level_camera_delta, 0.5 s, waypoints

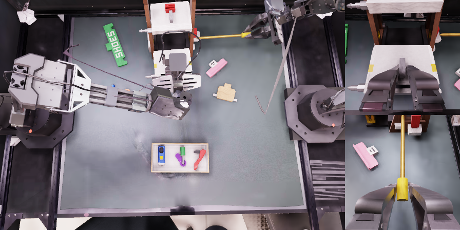R 269 734 453, -78 62 -7, -8 1 100, 16. L 3 713 320, -9 56 82, 100 3 9, 10. Camera 802, 0 98 21, 100 0 0

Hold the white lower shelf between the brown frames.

R498498500501499501484 L502494518502501497490
